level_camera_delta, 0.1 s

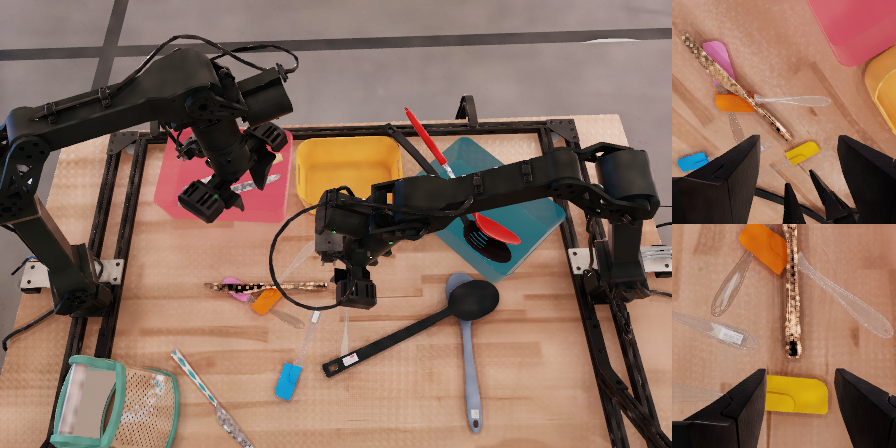R -18 813 319, -45 89 -2, -2 1 100, 35. L -153 691 394, 10 99 -8, 59 1 80, 41. Camera 902, -2 90 44, 100 2 0

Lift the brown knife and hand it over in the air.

R499508499500500500501 L504500497499492500501
